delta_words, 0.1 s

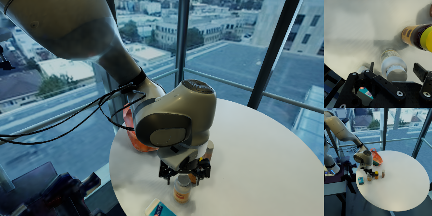R 68 478 295, 1 100 0, 100 -1 -2, 88. Camera 546, 0 55 84, 100 0 0

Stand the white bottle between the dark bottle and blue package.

R left 10 up 56 near 5 tipaway 0 open 1
